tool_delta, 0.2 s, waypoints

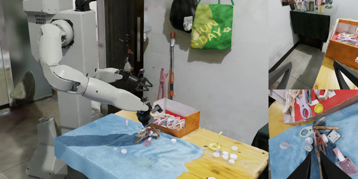R 73 797 1606, 14 78 61, 52 46 -71, 18. L 104 734 2049, 89 32 -31, -33 1 -94, 90. Camera 889, 0 34 94, 100 0 0

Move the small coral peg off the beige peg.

R497500506500500500500 L501502500500500500499
